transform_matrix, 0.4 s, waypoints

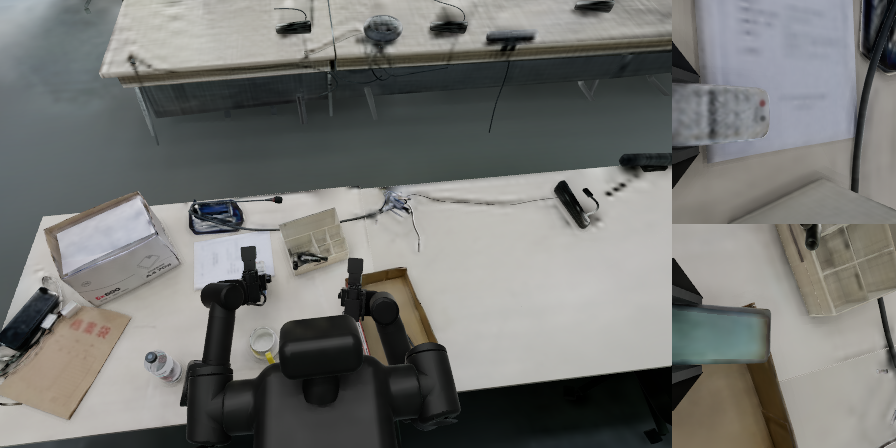R 384 -117 117, 52 -9 -85, -17 -99 1, 46. L 495 212 54, 54 1 -84, 4 -100 2, 47. Camera -149 -23 1366, 54 -4 -84, -9 -100 -1
right matrix: 0.839 -0.172 0.517 0.384 -0.144 -0.985 -0.095 -0.117 0.525 0.005 -0.851 0.117; gripper: 0.046
left matrix: 0.838 0.037 0.544 0.495 0.040 -0.999 0.006 0.212 0.543 0.017 -0.839 0.054; gripper: 0.047

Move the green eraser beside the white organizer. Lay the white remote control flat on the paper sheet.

right matrix: 0.846 -0.012 0.534 0.413 -0.011 -1.000 -0.005 0.004 0.534 -0.002 -0.846 0.105; gripper: 0.001
left matrix: 0.828 0.140 0.543 0.580 0.119 -0.990 0.074 0.298 0.548 0.003 -0.837 0.055; gripper: 0.001
